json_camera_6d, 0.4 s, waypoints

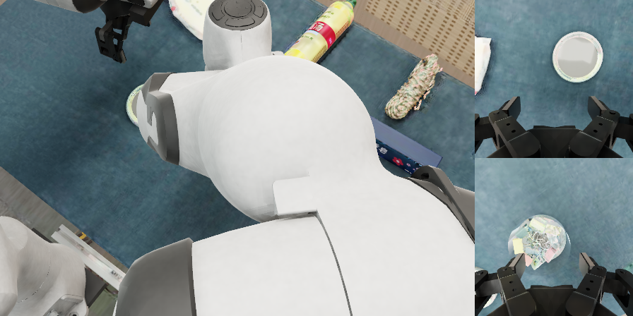R -4 -30 892, -1 43 90, 35 85 -40, 68. L -192 -218 945, 0 41 91, -43 82 -37, 85. Camera 902, 0 -41 -91
{"right": {"position": [-0.004, -0.030, 0.892], "rotation": [0.935, -0.313, 0.165, 0.353, 0.845, -0.401], "gripper": 0.068}, "left": {"position": [-0.192, -0.218, 0.945], "rotation": [0.904, 0.388, -0.178, -0.427, 0.824, -0.372], "gripper": 0.085}}

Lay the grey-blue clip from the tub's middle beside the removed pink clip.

{"right": {"position": [-0.019, -0.042, 0.917], "rotation": [0.935, -0.325, 0.145, 0.355, 0.850, -0.388], "gripper": 0.068}, "left": {"position": [-0.192, -0.218, 0.945], "rotation": [0.904, 0.388, -0.177, -0.427, 0.824, -0.372], "gripper": 0.085}}
